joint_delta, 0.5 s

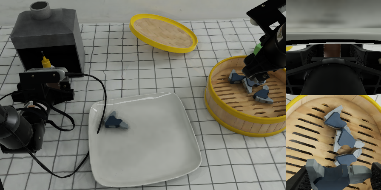R joints 19 99 -77 -16 47 2, 416 -193 147, 46 -5 -89, 41 -88 26, 57. L joints -1 128 -49 0 -62 -1, 510 301 38, 98 1 -22, -1 100 0, 74. Camera -4 67 527, 68 -1 -74, -3 -100 -1

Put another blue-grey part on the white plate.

R506493500504498498485 L500500500500500500501
